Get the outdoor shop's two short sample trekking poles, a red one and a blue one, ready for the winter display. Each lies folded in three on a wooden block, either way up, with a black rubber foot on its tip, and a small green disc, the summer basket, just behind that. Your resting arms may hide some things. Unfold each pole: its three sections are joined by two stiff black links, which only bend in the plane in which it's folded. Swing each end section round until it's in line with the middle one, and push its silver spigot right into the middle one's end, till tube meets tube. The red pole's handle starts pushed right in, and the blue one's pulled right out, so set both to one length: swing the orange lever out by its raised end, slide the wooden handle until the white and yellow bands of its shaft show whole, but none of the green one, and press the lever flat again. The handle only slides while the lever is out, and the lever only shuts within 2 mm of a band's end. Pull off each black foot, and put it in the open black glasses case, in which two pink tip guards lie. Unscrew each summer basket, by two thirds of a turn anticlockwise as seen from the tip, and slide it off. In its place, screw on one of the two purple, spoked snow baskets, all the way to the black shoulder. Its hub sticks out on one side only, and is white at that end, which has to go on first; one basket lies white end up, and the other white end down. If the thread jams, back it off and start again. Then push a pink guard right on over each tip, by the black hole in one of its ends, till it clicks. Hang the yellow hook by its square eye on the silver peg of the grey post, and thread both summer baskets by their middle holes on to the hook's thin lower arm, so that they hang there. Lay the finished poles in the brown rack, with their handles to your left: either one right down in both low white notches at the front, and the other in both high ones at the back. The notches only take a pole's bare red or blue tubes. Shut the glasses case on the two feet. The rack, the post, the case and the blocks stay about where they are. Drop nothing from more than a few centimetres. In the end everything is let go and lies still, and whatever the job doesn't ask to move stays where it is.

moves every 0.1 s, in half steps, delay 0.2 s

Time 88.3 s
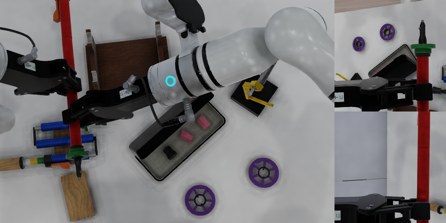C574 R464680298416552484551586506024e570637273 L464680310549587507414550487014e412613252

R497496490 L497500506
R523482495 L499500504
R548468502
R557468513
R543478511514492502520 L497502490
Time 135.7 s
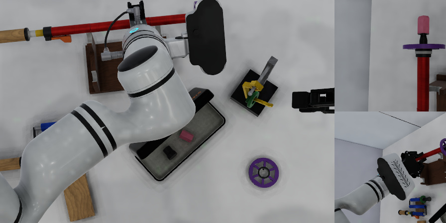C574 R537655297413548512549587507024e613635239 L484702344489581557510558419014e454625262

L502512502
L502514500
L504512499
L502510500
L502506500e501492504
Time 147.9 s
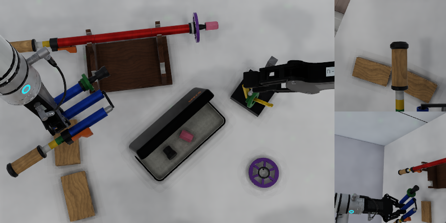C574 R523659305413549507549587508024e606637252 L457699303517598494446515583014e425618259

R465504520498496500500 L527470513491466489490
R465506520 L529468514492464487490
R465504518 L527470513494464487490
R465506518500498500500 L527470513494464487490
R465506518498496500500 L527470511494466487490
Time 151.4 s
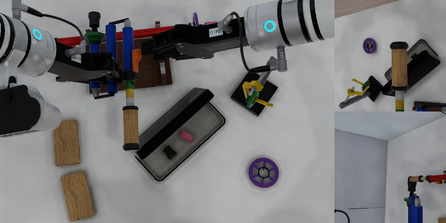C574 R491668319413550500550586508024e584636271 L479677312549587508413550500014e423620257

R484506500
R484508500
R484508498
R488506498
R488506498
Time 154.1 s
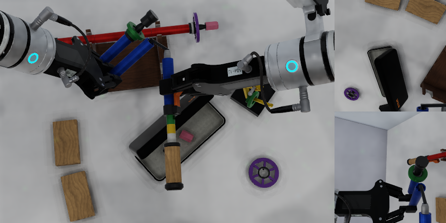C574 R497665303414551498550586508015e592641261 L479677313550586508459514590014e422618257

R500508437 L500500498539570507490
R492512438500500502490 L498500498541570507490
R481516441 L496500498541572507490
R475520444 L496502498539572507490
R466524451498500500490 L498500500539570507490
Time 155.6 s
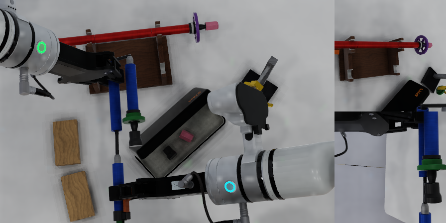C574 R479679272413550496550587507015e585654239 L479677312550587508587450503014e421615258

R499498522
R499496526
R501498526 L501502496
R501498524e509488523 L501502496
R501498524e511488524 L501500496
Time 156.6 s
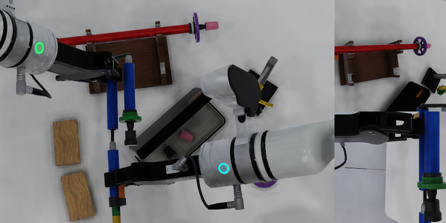C574 R478679277414550494550587507015e588650247 L479677313550586509587450500015e421615257

R500500514
R502500514
R503498510
R501500508
R499500506
hold
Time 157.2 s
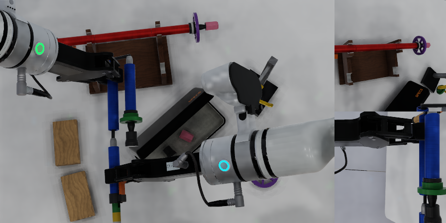C574 R478678278413550495549587507015e588650247 L479677312550586509587450500014e421615257

hold
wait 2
R501500504
R501498508
R500498512
R500498514
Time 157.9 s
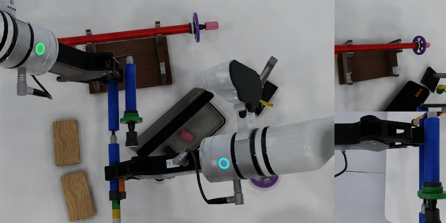C574 R478678279413550496550587507015e588650248 L479677312550586509587450500014e421615257

R500498514
R498500514500502500490
R498500512
R498500516
R497498520
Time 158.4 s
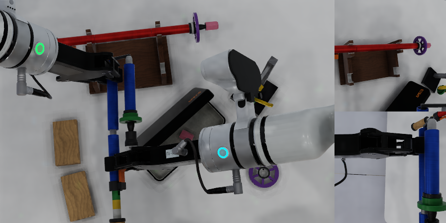C574 R478678282414550496550586507015e587649250 L479677313549587509587450500014e421616257

R500498516
R501498510 L502498496
R501498508 L502498496
R501498506 L505498495
R501498506 L505498495
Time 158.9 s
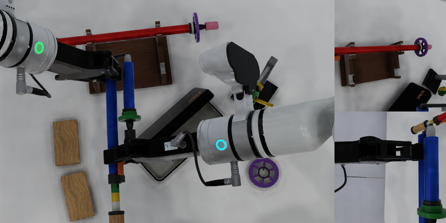C574 R478679284414550496550586507015e586649252 L478677313549587510587451500015e421616257

R501498506 L505498495
R501498506 L505498495
R501498506 L505498495
R501498506 L505498495
R501498506 L505498495
R501498506 L505498495
R501498506 L505498495
R501498506 L505498495
R501498506 L505498495
R500500502 L505498495
R498500498 L505498495
R498500500502502502514 L505498495
R498500500500500502505 L505498495
L504498497
R498502486 L503494508
R498500484 L503496508
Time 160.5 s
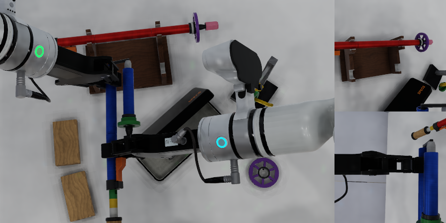C574 R478678286413549499549587507021e586649251 L478677311549587507587451500015e421616257

R498500484 L501496506
R500500488 L499498504
R514492488500500500500
R526482483500502502500
R523490491498504502488
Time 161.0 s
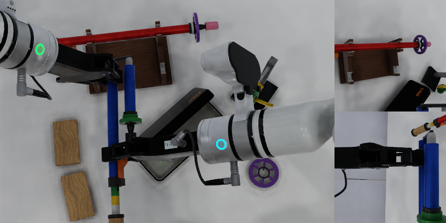C574 R478677284413549497549587508020e587649251 L479677312550586508587450500015e421616257

R510498497498502500488
R502502500500500500493
hold
hold
hold
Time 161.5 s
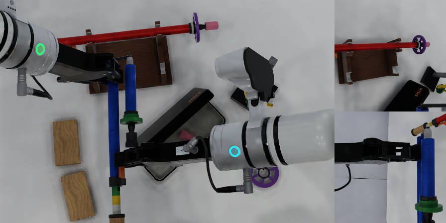C574 R481676283413549498549587507010e590649248 L479677312550586508587450500014e421615257

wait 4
R522486503 L500500500490484499490
R544474506 L500500500480468497490
R553468511 L502498500478462497490
R553470513 L502500498478462497490
R531484508 L504500501488480497490
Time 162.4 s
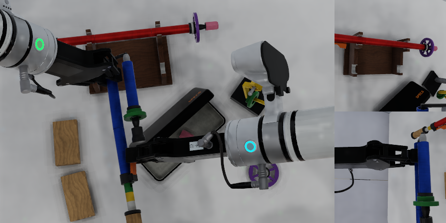C574 R487672285412548499548588506010e593647248 L478677312549587508584450523014e421615258

R527486507 L502500500490484497490
R531484512 L500502500486476498490
R531486512 L500502500486476498490
R518494504 L500502500494488499490
R514496504 L500502502496490499490
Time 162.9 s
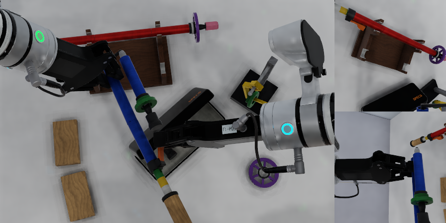C574 R495667288412548499548588506010e598644250 L479676312550586508576452544014e421615258

R515494506 L498502502494488499490
R515494508 L500502502494488499490
R511496505 L498502502494490501490
R510498503 L498502500494492501490
R510496503 L498502500496492499490
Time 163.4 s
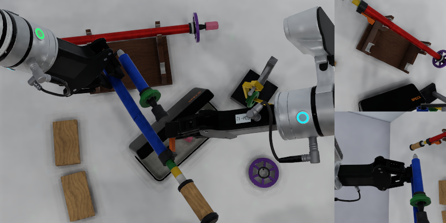C574 R498665291412548499548588506010e600642251 L479676312550586508570455555014e421616258

R512496503 L500504500496492499490
R512496503 L500504502496492499490
R508500501500498498508
R502502498500498498508 L498502502
R500500500500500500506
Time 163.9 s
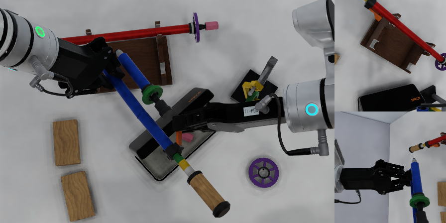C574 R500664292412548499548588506011e601641252 L479677312549587508566456561014e421616258

L506498497
L504498499
hold
hold
hold
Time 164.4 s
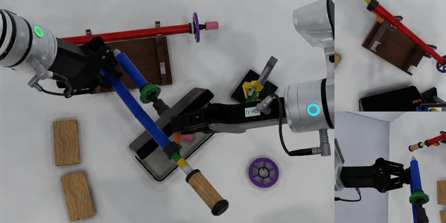C574 R501664292412548498548587506017e601641252 L478677312549587508566457561014e421616258

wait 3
R507498479500500500515
R514496455500500500515
R499508441500500500510 L500500500514524502490
R484520437 L500500498528550505490
R477520445 L500500498528548505490
R475520446 L500500500528548505490
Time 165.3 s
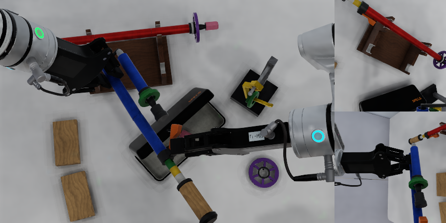C574 R501665283413548498548587507031e603642245 L479677312550586508574453549014e421616258

R473520446 L498500500530550506490
R476516449 L496500499526544505490
R488508470 L496500499514526502490
R489506476 L496502499504508501490
R487508474 L496502501
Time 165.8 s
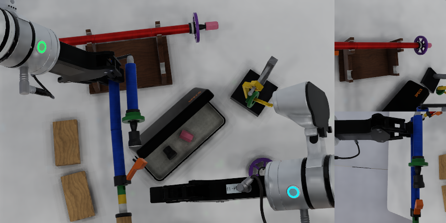C574 R495669270413548498548587507032e601647235 L479677312550586508587450502014e421615258

R487508472
R489506478
R490506483
R494504487
R495502489
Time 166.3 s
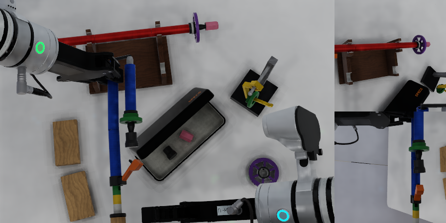C574 R492671264413548498548587507032e599649230 L479677312550586508587450500014e421615258

R494502487
R494502487
R494502487
R495502493
hold
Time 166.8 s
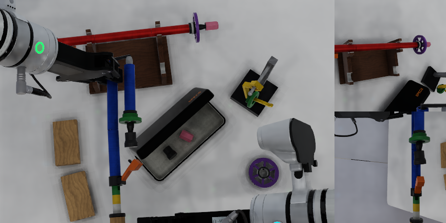C574 R491673261413548498548587507032e598649227 L479677312550586508587450500014e421615258

hold
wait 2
R482510500498498498500
R468518498
R464516497500496498500
R470512500
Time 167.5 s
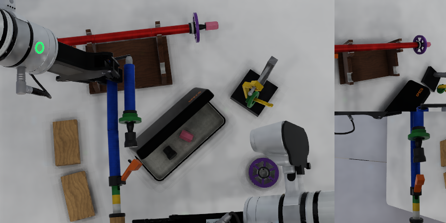C574 R489674261413549498549587506032e597650228 L479677312550586508587450500014e421615258

R476508501500498498500
R480506499
R484508498
R486508498
R488506498e504496513
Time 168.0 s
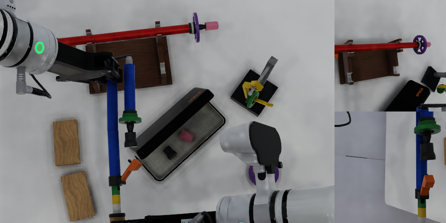C574 R482678260414551496550586506032e591653231 L479677312550586508587450500014e421615258

R488504498e506496517
R490506501
R492506501
R494502499500500500475
R498500500500500500475
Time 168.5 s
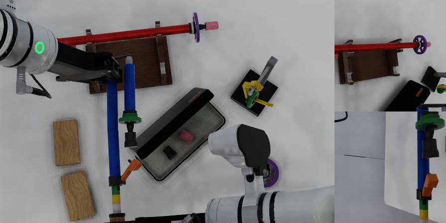C574 R479679260414550496550586506032e591653232 L479677312550586508587450500014e421615258

R500498500500500500484
R500498500500500500488
R500498500500500500488
R500498500500500500488
hold
hold
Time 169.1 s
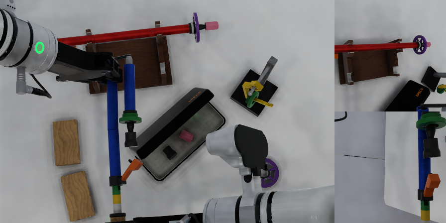C574 R479679260414551496550586506019e590653232 L479677312550586508587450500014e421615258

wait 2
R499500506
R499500510
R499500510
R499500510
R498500514e509492521
R499500510e511492522
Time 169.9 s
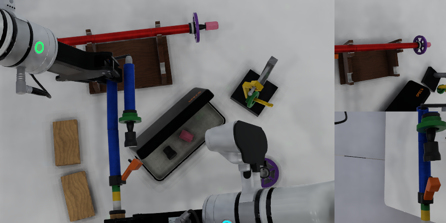C574 R479679261414551496550586506019e590653234 L479677313550586508587450500014e421615258

R501500508
R501500508
R499500506
R499500506
R499500504
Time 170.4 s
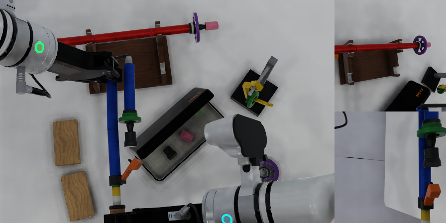C574 R479679263414551496550586506019e592652237 L479677313550586508587450500015e421615258

R499500504
hold
hold
hold
R499500504
R499500504
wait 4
R500500498
R501500496
R501500494
R501500494
R501502494
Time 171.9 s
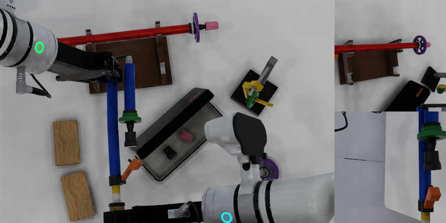C574 R479679264414551497550586506020e591652237 L479677313550586508587450500014e421615258

R501502494
R501502494
R501502494
R501500494
R501500496
R501500496
R501500496
R501500496
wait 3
R500500498500500500514
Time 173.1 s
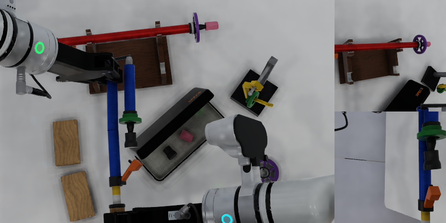C574 R479679263414551497550586506020e592652236 L479677312550586508587450500014e421615258

R500500498500500500508
R500500500500500500505
R499500504
hold
hold
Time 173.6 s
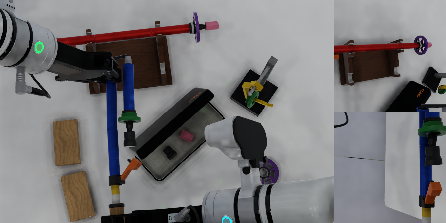C574 R479679262414551496550586507027e592651236 L478677313549587508587451500014e421615258

R526488503
R550472504
R559470510500500500473
R557472515500498500473
R533482538500500498484
R511492558
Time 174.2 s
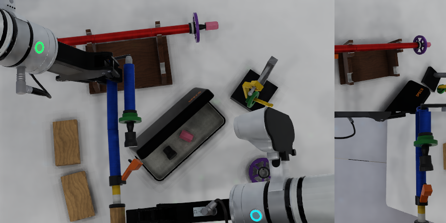C574 R487673264413550496550587506008e598648237 L479677313550586508587450500015e421615258

R496496564
R493496558
R493496539
R485504522
R478512513
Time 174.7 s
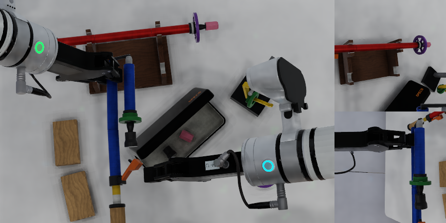C574 R490671278414551497550586506000e599645247 L479677313550586508587450500015e421615258

R481508510
R483506510
R483506510e477508507
R485504508
R487504504
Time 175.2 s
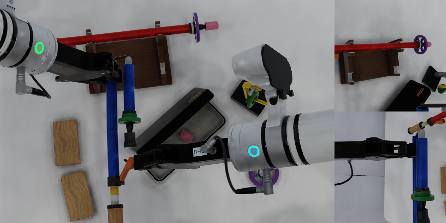C574 R486674282414551497551586506000e595645250 L478677312549587508587450500015e421615258

R488504502
R486506502
R486506500
R490504499
R492502499
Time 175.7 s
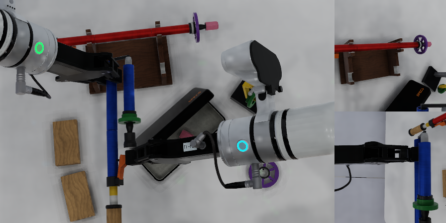C574 R483675283414551497551586506000e592647252 L479677312549587508587450500015e421615258

R496502499
hold
hold
hold
R504498499502502502500
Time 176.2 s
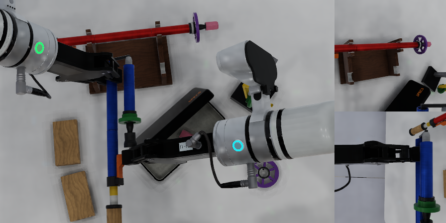C574 R482675283414551497550586506000e591647252 L479677312550587508587450500014e421615258

R510494499504506502500
R508496499504506502528
R504500501502504500528
R502502502500502500522
R500498500500500500505
hold
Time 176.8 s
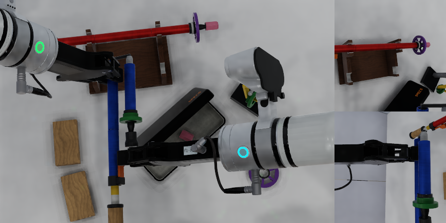C574 R483675283413550500550587507025e593648249 L479677313550586508587450500014e421615258

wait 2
R501500510
R500498518
R499500520
R499500510
R501500510
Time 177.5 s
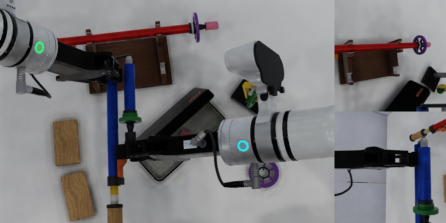C574 R483675285413550500549587506027e592647250 L479677313550586508587450500014e421615258

R500500512
R500500514
R500500512
R500500512
R499500506500500500472
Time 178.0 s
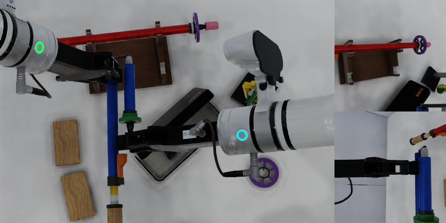C574 R483674289413549500549587506027e592646252 L479677312550586508587450500014e421615258

R500500502500500500472
R500500500500500500484
R500500500500500500484
R500500500500500500484
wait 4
R508496499496492499490
R514492500492486499490
R513494494494488499490
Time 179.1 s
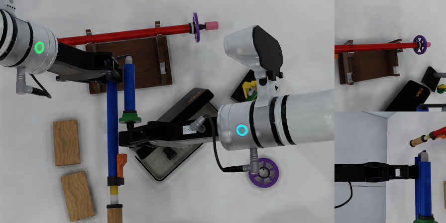C574 R483674289413549499549587506017e591646253 L479677312550586508587450500014e421615258

R508496485496494499490
R505500474
R506500469
R503502474
R503504488
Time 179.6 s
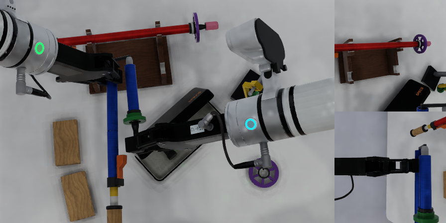C574 R486673286413549492549587506017e592644256 L479677312550587508587450500014e421615258

R501502490
R502500488
R502502486
R502502488
R502502488
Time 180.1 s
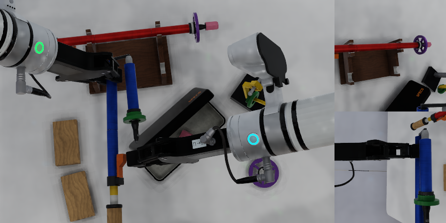C574 R486673282414550491549587506017e594645253 L479677312549587508587450500015e421615258

R501502490
R501502496
hold
hold
hold
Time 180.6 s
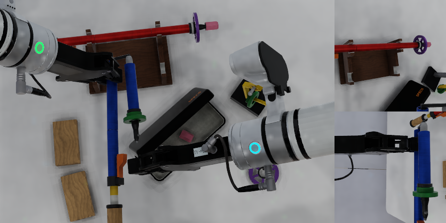C574 R486673280414550491549587506017e595645252 L479677312550586508587450500014e421615258

R527494507505498495490
R557488515512494487490
R553490515509494489490
R538510517514492484490
R533526522521488474490
R533532528526486469490
R533532526526486469490
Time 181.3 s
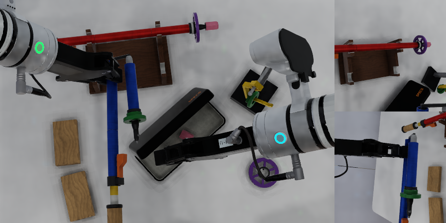C574 R497674284422562493560578519017e599639257 L479677312550586508587450500014e421615258

R533532528526486471490
R533532528526486471490
R533532528526486471490
R533530528526486471490
R534530531526486469490
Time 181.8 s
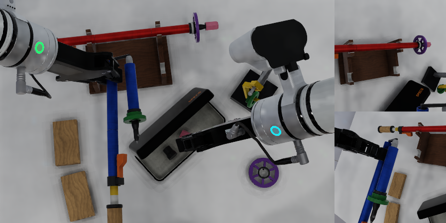C574 R505683291441581501573554542017e598632266 L479677312550586508587450500014e421615258

R534532531526486469490
R532538532526486471490
R530542532524486471490
R521554527519488476490
R511564526516490482490e475530493
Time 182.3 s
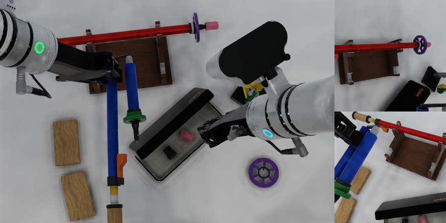C574 R513692298461591513578525558017e594629272 L479677312550586508587450500014e421615258

R507566521514492486490e476536485
R504568515509496489490
R504570517507496491490
R502572516507496491490
R496570516507496493490
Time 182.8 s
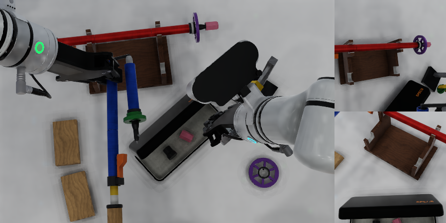C574 R516708304474594522575506565017e588634271 L479677312550586508587450500014e421615258

R490568515504498497490
R486562514
R486556512
R489532505500498500514
R494508501500498500508
